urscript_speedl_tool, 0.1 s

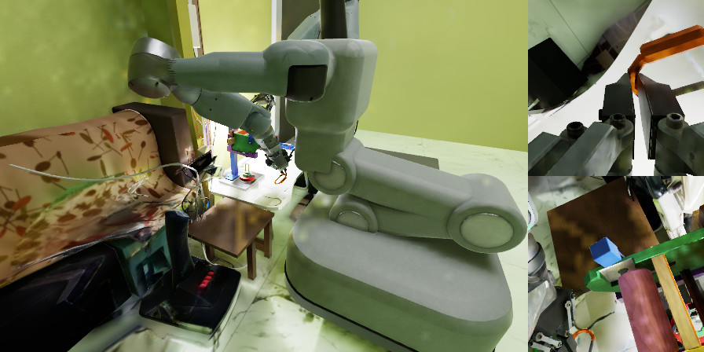R -40 265 1008, -39 70 -60, -69 22 69, 101. L 84 476 934, 37 86 35, -84 47 -26, 5. Camera 567, 0 46 89, 100 1 0

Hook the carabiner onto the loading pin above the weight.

speedl(in_tool([-0.017, 0.065, -0.073, -0.15, 0.57, 0.21]), a=5) # right
rq_move(102) # right
speedl(in_tool([-0.041, -0.055, 0.028, 0.31, -0.21, -0.68]), a=5) # left
rq_move(255) # left
